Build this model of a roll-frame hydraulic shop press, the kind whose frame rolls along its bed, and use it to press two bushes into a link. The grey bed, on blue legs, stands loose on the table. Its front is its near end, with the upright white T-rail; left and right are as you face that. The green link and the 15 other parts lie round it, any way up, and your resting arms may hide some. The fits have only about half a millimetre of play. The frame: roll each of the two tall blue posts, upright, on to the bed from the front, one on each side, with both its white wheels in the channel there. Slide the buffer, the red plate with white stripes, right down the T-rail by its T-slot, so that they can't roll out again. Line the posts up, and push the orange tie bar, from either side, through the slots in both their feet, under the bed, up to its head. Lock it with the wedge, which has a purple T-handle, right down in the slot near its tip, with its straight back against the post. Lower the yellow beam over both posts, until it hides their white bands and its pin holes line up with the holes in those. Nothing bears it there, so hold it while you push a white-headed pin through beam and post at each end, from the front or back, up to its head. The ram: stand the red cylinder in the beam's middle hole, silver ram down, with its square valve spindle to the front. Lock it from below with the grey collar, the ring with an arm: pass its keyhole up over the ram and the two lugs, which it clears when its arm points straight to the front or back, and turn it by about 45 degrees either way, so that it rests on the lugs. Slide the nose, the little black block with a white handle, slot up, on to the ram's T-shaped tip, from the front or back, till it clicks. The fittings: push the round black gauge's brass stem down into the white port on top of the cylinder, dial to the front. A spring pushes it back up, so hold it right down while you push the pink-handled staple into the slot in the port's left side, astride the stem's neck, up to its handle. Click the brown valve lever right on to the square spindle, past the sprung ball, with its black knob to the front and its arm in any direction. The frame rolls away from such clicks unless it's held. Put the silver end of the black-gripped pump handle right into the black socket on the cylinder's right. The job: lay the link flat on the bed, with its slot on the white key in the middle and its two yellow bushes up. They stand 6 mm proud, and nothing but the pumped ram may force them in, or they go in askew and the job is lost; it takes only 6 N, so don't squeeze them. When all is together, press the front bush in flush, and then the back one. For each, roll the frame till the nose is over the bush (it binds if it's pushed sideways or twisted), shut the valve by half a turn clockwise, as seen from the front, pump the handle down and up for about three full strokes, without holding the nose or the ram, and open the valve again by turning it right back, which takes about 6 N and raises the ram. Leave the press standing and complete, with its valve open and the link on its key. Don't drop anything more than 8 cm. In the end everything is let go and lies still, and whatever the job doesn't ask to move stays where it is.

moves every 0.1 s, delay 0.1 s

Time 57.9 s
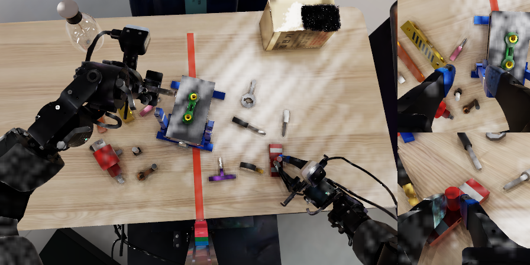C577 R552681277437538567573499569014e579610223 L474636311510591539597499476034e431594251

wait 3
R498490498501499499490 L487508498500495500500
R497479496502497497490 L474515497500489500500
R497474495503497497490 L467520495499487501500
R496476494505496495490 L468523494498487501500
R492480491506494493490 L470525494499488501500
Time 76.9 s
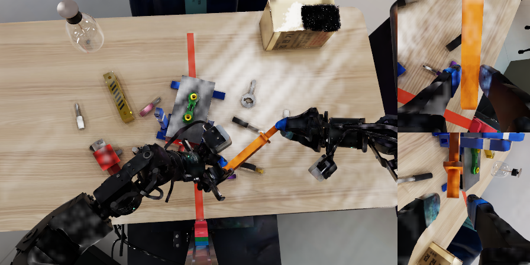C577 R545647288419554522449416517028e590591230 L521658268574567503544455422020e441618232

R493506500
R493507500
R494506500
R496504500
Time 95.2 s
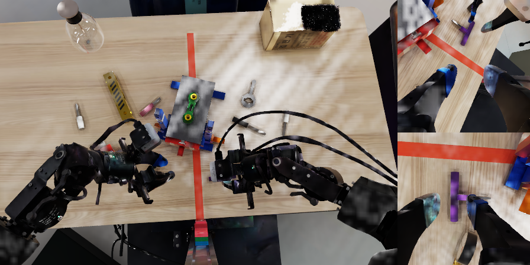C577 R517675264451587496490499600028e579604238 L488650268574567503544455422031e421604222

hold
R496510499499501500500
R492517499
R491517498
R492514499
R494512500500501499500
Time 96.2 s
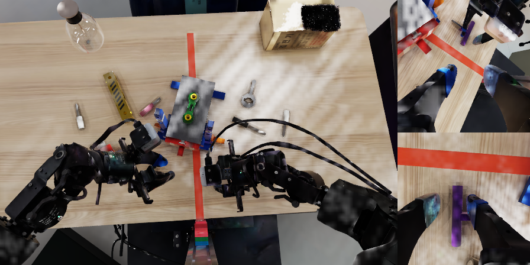C577 R512684262452587494490501599028e574609238 L488650268574567503544455422031e421604222

R496506502
R496506502
R497505502
R498503502
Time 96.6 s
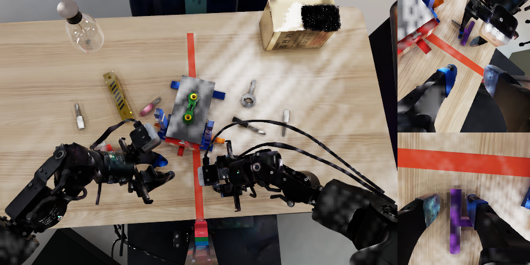C577 R511686262452587494490501599028e572611238 L488650268574567503544455422031e421604222

R500502501
R500501501500500500472
R501501501500500500472
R501501500500500500486
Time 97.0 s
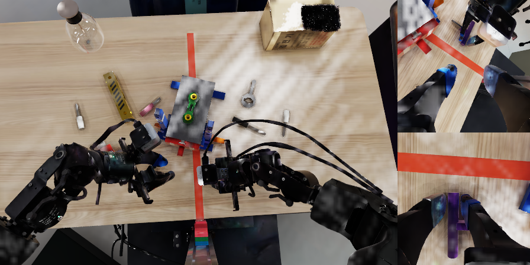C577 R510686263451587495490500600014e572611238 L488650268574567503544455422031e421604222

R501501500500500499490
R502501500500500499490
R501501500500500500490
hold
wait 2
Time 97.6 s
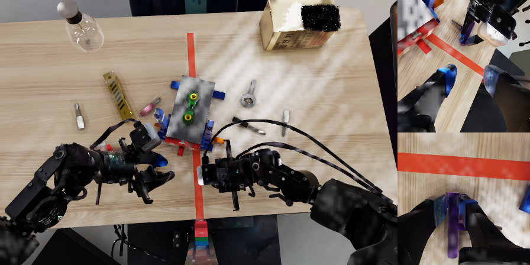C577 R510686263450587495490501600012e572611238 L488650268574567503544455422031e421604222

hold
R501488501500503501490 L502500501508503500495
R501475501499505502490 L505500501515507500495
R500474503498509506490 L508499500517508499500
R497478507498514510490 L508500500517508499500
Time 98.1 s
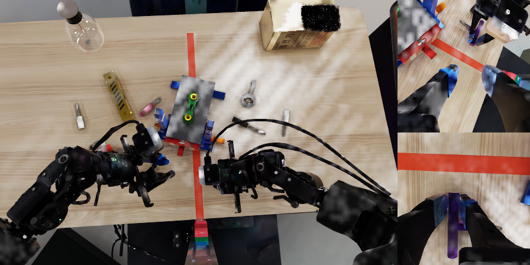C577 R511682262450586495495503600012e574609237 L488651268573568508540468414027e421605221

R500484507497516511490 L509499499517508499500
R500485506496516512490 L510499499516508499500
R502485507496516511490 L510499499516509498500e498497501
R502486507496516510490 L509499500517509498500e497495503
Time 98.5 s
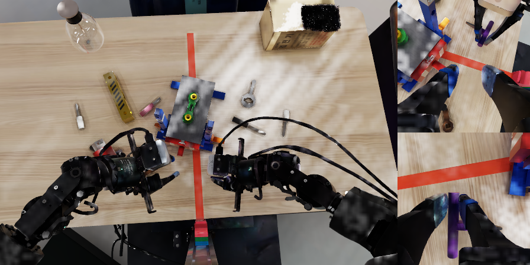C577 R511675265437578503518511598012e579607233 L493650269575564517528494404026e421605219

R502486507495515511490 L506501500517508501500
R502486508494515511490 L506500502517507501500
R504487509494516510490 L507499501517508499500
R505487510495516510490 L508500499517508499500
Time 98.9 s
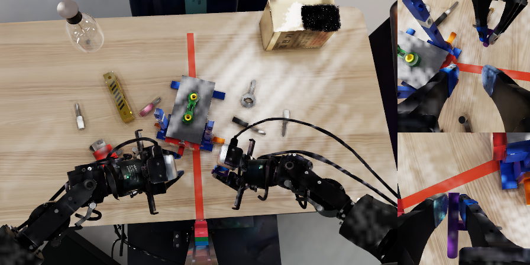C577 R511671267429570509534522592012e581606230 L494650270575561524517517403026e421605219

R505487509494515511490 L509501499517508499500e499497504
R505487510494515511490e506494497 L509501499516508499500e499498505
R506488512494515511490e505494498 L506500501517508500500
R507489511494514510490 L505499504518507500500
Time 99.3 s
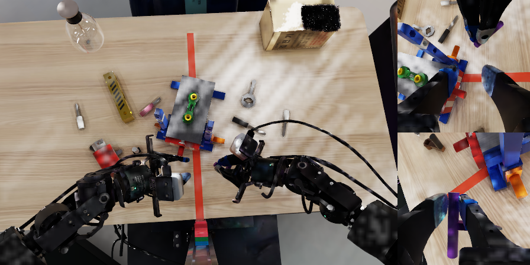C577 R512666271422560519548536580012e583605227 L498651270579555528506540408026e421605220

R507488512493514510490 L507500501517508500500
R508489512493514510490 L508501501517508500500
R508489514494515510490 L508500502517508499500
R508489514493515510490 L508500501517508499500
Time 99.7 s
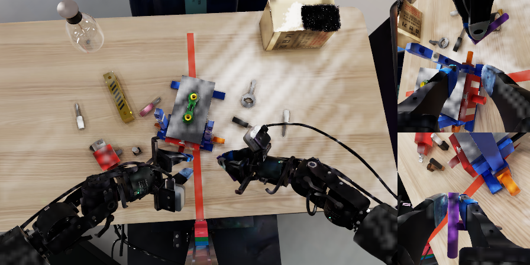C577 R514662275419552528556552565012e584604226 L500651271581548533495562422026e422606220

R508489514493514511490 L508500501517508500500
R509489516494514510490 L509500501517509500500
R510489516493515510490 L509499502517509499500
R510487517494515511490 L508499502517508499500
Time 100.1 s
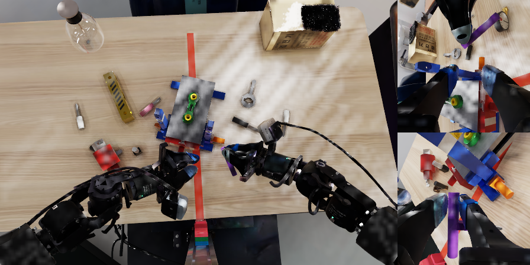C577 R516658280419544538558567547012e584604224 L503651271585541534486579440026e423607221

R510487517494514511490e494510484 L508499502518508499500
R509487518494515511490e482524472 L508500502518508499500
R508488518494515511490 L508500501516507500500
R507491513495513510490 L507500501513506500500
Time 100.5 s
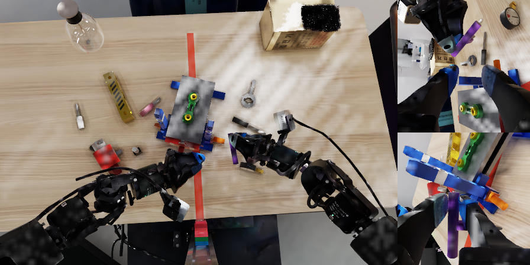C577 R520654287422538550556578529012e581608219 L506651272588533534480591464026e425609223

R506491513497511509490 L506499501510506499500
R503493508498507506490e482514489 L503499501506503499500
R501495504500503503490 L504499501510504500500
R501497502 L507500500515507500500
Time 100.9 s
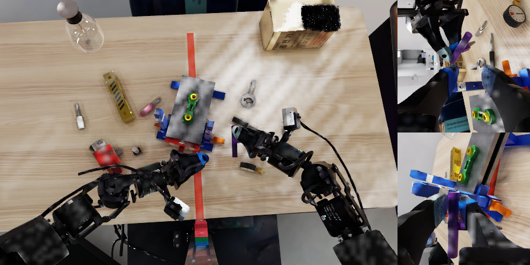C577 R521652291425534557552584518012e574615212 L508651272590528532478595479026e427611224

R501497502 L508500502517509500500
R500497502e486509494 L508499502518509499500
R500497502e483511493 L508499502518508499500
R500496503 L508501502517508500500
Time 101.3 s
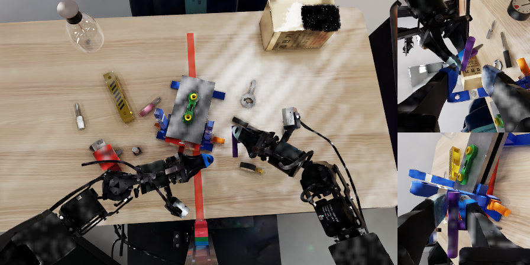C577 R521652291425534557552584518012e572616211 L511651273594522528476597505026e429612226

L505500502510505500500
L502499502503501500500
hold
hold
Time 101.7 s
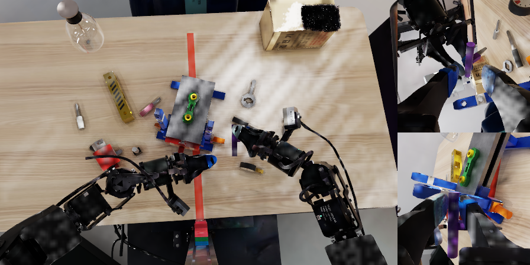C577 R522651292425533557551584518012e570617211 L512651273595520525476595517026e431613228

hold
hold
hold
hold
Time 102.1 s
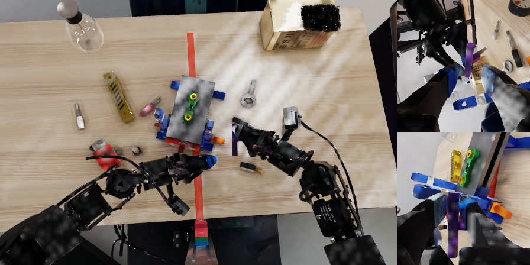C577 R522651292425533557551584518012e570618210 L512651273595520525476595517026e431613228

hold
L510502504501501500500
L518504506501502501500
L519503506
L516502504501502500500
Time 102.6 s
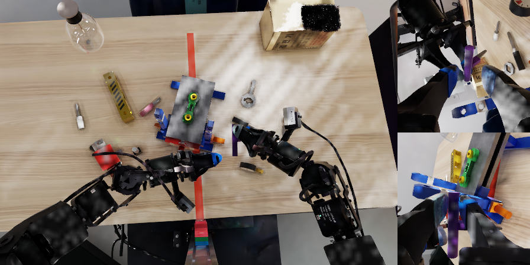C577 R522651292425534557551584518012e569618210 L516652275595520524475595519026e433615230

L514503503
L512503503
L509501502
L508502502
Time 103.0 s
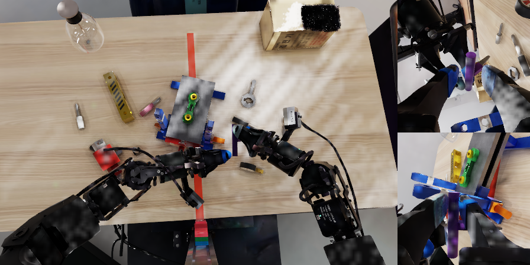C577 R522651292425534557551584518012e569618210 L520653276595520523475595520026e437616232

L508502501
L508502501
L508501501
L506501501
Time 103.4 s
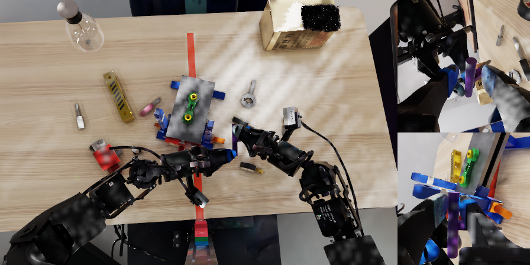C577 R522651292425534557551584518012e569618210 L523654276595520522475595520026e439617233

L504501501
hold
L501500500500500500473
L500500500500500500473
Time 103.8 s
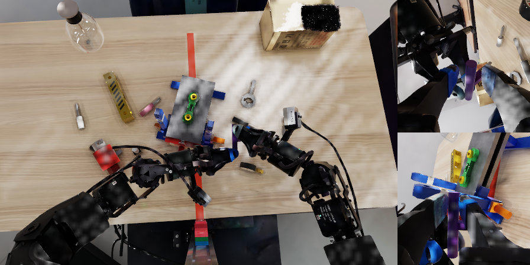C577 R522651292425534557551584518012e569618210 L524654277595520522475595520020e441617233

L500500500500500500487
L500500500500500500489
L500500500500500500489
L500500500500500500489
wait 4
R500500499500500500514
R500500499499500500514
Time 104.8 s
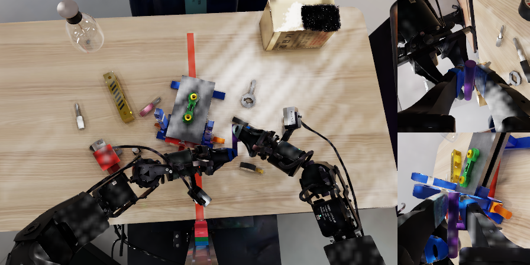C577 R522651292425533557551584518012e569618210 L524654277595521522475595520011e441617233

R500500500499500500511
hold
hold
hold
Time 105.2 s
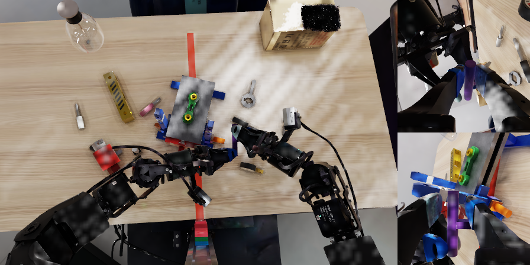C577 R522652291425534557551584517024e570617210 L524654277595521522475595520011e441617233

hold
R508496493
R516493486
R522493482
R522493480e498495478
R514496487e489503484 L491491494500501502490
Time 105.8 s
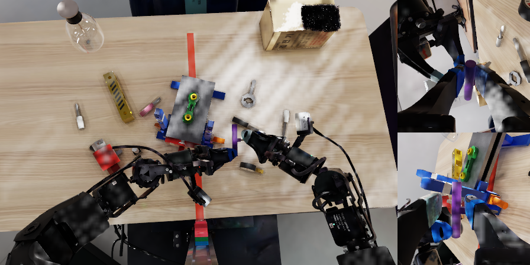C577 R528648287425534557551584517024e572615206 L524654277595521522475595520011e440617233

R506499496 L480481488500502504490
L472477484501503504490
R499501499e487507497 L479487490501502503490
R498501498e483509497 L478488491500501504490
